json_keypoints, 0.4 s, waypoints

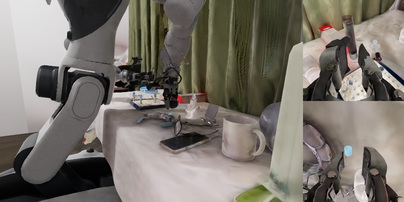R 287 -149 40, -7 -3 -100, 90 43 -8, 28. L 306 119 166, 80 -60 0, -60 -80 1, 12. Camera -143 -942 259, 38 90 -21, 92 -39 0
{"right": {"points": [295.3, -144.5, 159.9, 264.9, -159.2, 42.3, 308.4, -138.1, 38.4]}, "left": {"points": [210.2, 191.5, 166.1, 296.3, 106.4, 166.7, 315.4, 131.5, 166.3]}}

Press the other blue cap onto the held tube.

{"right": {"points": [299.1, -163.1, 159.2, 263.3, -180.0, 43.3, 307.9, -159.0, 37.1]}, "left": {"points": [210.1, 191.4, 166.4, 299.7, 111.0, 166.8, 311.8, 126.9, 166.5]}}
